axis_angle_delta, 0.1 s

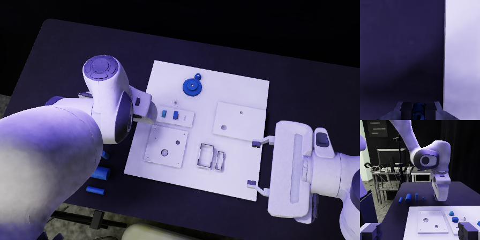R 449 -185 210, -1 95 -31, 100 1 0, 77. L 539 173 45, -2 2 -100, 3 -100 -2, 12. Camera 305 -50 807, 33 7 -94, 22 -98 0

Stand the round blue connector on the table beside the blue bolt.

right position: 0.0 0.0 0.0; gripper: 7.8
left position: -3.1 2.5 0.0; rotation: -0.66 -0.71 -0.26 2.0; gripper: 0.0
